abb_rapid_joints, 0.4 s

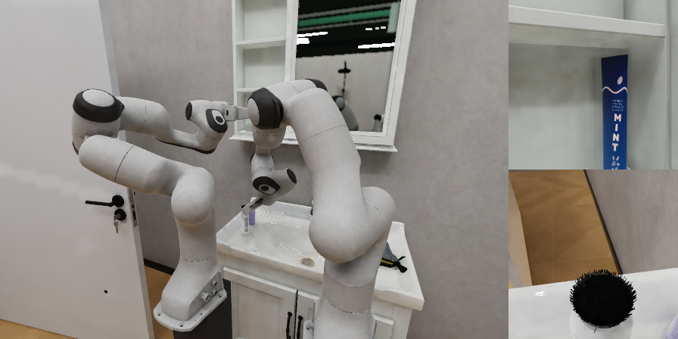R joints 69 29 -24 -123 112 145 -88, 409 232 96, 11 71 -70, 99 -14 1, 66. L joints -56 -63 61 -152 8 193 91, 494 304 533, 92 -38 -4, -38 -92 -3, 55. Camera -506 -207 567, 88 40 -26, 42 -91 0
T_ROB_R: MoveAbsJ [68.5,28.9,-23.6,-123.2,112.3,145.3,-88.1], vmax, fine, tool0;
T_ROB_R: g_MoveTo 65.8;
T_ROB_L: MoveAbsJ [-56.0,-63.0,60.8,-152.1,7.7,192.8,90.6], vmax, fine, tool0;
T_ROB_L: g_MoveTo 55.3;

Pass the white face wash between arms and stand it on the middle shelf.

T_ROB_R: MoveAbsJ [69.2,33.6,-22.7,-117.8,112.9,147.5,-84.5], vmax, fine, tool0;
T_ROB_R: g_MoveTo 67.7;
T_ROB_L: MoveAbsJ [-44.7,-60.0,53.2,-152.0,4.6,184.3,84.8], vmax, fine, tool0;
T_ROB_L: g_MoveTo 55.4;
